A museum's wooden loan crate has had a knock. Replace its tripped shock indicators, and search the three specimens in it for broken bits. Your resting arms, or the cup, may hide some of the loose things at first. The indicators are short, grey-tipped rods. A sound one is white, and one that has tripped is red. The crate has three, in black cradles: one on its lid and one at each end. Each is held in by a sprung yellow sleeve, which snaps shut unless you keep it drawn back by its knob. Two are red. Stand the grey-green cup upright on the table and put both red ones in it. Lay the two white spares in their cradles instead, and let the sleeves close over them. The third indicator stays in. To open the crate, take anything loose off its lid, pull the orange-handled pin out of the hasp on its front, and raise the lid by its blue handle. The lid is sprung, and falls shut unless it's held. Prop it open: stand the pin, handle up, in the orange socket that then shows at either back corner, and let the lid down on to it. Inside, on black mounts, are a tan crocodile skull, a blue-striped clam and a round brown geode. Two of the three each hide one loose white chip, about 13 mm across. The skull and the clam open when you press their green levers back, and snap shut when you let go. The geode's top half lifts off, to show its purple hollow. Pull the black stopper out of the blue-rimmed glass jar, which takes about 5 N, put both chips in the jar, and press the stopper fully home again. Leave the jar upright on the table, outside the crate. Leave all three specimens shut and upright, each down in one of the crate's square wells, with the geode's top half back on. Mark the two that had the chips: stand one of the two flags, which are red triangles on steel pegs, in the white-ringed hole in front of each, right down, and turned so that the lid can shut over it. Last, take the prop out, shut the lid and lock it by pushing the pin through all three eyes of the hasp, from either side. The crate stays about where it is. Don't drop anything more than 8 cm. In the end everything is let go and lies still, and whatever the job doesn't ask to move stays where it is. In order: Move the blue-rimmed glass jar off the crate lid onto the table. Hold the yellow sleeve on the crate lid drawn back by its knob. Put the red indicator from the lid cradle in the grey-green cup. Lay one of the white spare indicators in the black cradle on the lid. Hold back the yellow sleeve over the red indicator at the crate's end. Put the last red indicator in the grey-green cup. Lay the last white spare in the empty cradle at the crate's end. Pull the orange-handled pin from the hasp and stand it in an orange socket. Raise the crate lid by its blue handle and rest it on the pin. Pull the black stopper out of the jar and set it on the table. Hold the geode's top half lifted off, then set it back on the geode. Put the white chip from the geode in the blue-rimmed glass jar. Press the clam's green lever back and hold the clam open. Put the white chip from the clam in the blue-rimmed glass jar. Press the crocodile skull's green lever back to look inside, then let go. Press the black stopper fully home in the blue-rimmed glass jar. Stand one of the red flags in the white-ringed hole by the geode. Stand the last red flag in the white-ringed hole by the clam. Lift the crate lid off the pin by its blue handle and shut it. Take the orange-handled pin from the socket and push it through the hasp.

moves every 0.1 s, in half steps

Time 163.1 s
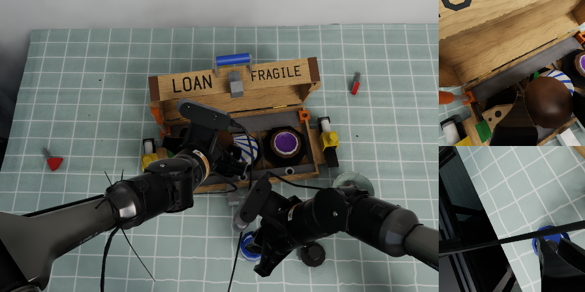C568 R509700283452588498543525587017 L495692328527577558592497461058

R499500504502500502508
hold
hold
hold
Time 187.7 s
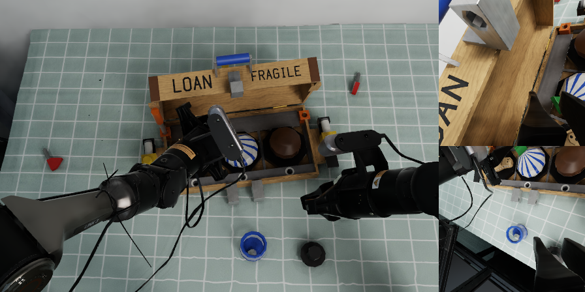C568 R531675296451585519585543530023 L497692338544557569544554428030

R479504523474540516500
R477506525470546518500
R474506528468550519500
R472506530467552521500
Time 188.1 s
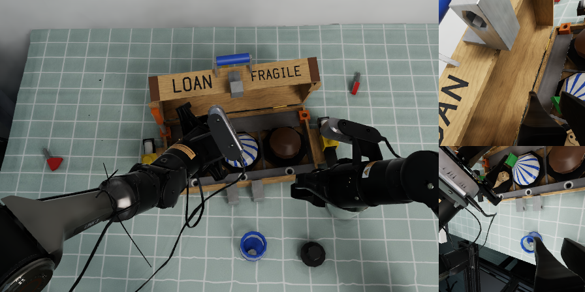C568 R527675300447583519584554499023 L497692338544557569544554428030

R472508532465556521500
R472510532461558522500
R472512534459560522500
R475512536457562522500
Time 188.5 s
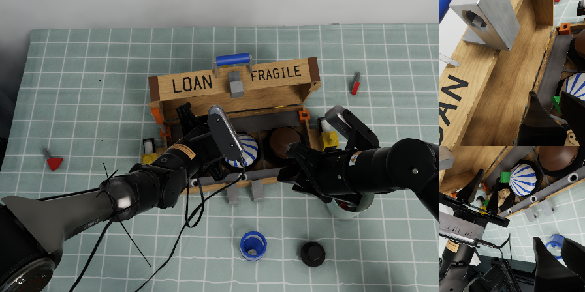C568 R522677306444581519571558460023 L497692338544557569544554428030

R475514536455564522500
R475516536455564522500
R477518536455564522500
R479520537455564522500
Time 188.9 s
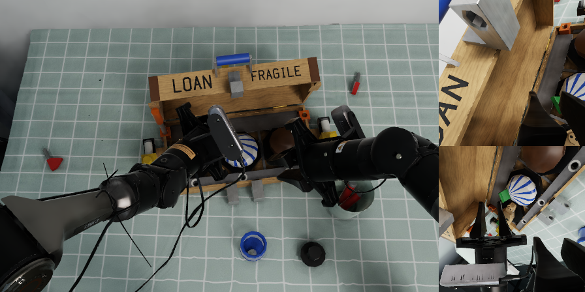C568 R518679312442579521542551425023 L497692338544557569544554428030

R481522535453564523500
R481524535453564523500
R482524533455562522500
R484526530456560520500
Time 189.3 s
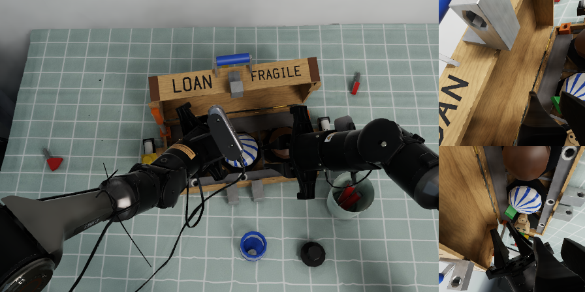C568 R515683318440577522505532405023 L497692338544557569544554428030

R486526528458558520500
R487526526460554518500
R489524524462550517500
R491524521464546515500
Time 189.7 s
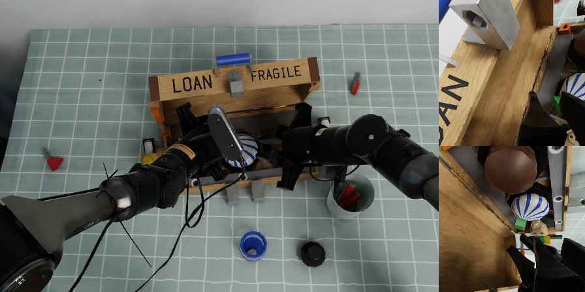C568 R513687323440576525473510404023 L497692338544557569544554428030

R492524517468542515500
R492522515471538512500
R493520511475532510500
R495516509479526509500
